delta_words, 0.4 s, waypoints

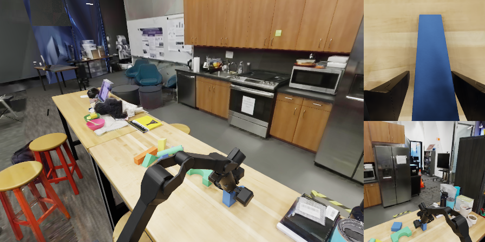R 195 633 595, 33 90 28, 63 0 -77, 53. Camera 665, -1 43 90, 100 3 0

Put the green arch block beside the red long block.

R left 12 up 63 near 8 tipaway 0 close 1
